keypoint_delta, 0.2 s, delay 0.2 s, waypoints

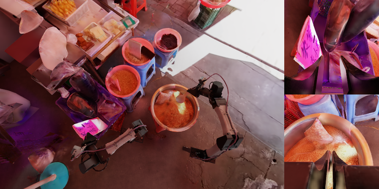R 370 951 321, -78 38 50, 62 32 71, 5. L -366 891 -20, -71 19 67, 52 -50 69, 28. Camera 1671, 0 96 29, 100 0 0

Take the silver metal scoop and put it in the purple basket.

R467452457502477518495462515 L580444588536520522513527506
